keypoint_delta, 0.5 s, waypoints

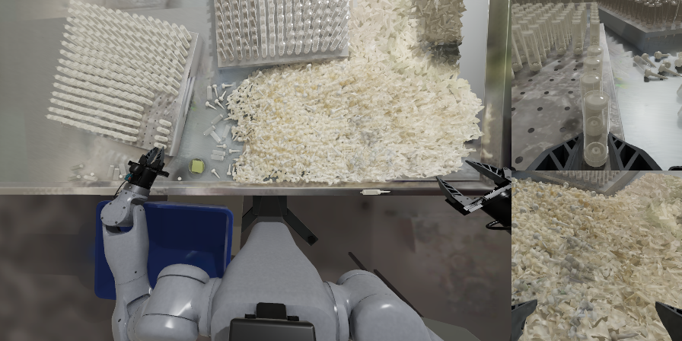R 498 513 -28, -41 59 69, 85 -2 52, 82. L -402 637 47, 24 41 88, 96 0 -26, 17. Camera 713, -7 100 -5, 100 7 0

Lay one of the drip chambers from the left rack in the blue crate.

L498455496484501505517501496
